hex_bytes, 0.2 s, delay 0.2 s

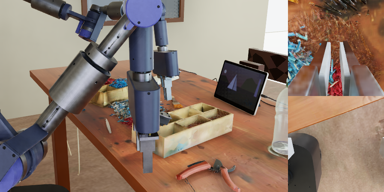R 2 342 659, 3 100 1, 15 1 -99, 90. L 90 384 1203, 13 99 -9, 37 -13 -92, 9. Camera 452, 0 30 95, 100 -1 0

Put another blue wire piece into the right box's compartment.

8008008008008008000158166B28388657B4839E51
